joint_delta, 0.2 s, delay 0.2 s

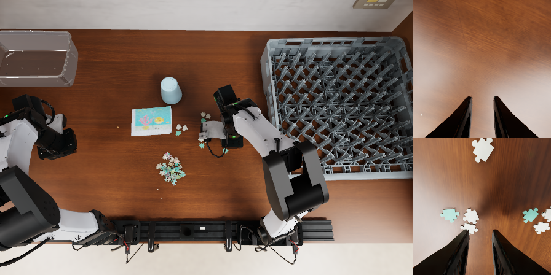R joints 22 104 65 -48 0 -68, 301 -132 34, 4 1 -100, 100 -1 4, 25. L joints 27 94 61 -57 -1 7, 245 378 71, -1 1 -100, 35 -94 -1, 24. Camera 32 -45 885, 30 -1 -95, 0 -100 1

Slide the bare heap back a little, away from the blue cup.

R573513554458502611499 L500500500500500500499
